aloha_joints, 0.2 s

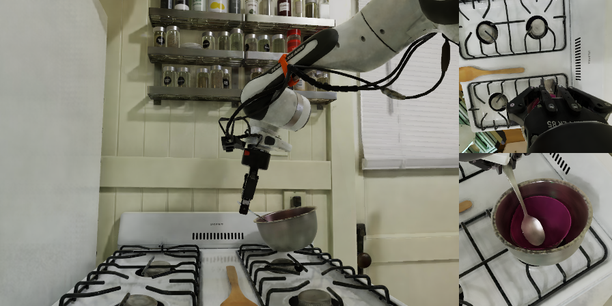R joints -11 18 11 -97 9 123 121, 683 31 132, 13 19 -97, 81 -59 -1, 22. Camera 47 529 209, 81 -58 9, -58 -82 0
[-0.187, 0.321, 0.194, -1.697, 0.153, 2.139, 2.110, 0.25]

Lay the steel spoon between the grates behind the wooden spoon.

[-0.162, 0.267, 0.201, -1.696, 0.079, 2.144, 2.039, 0.00]
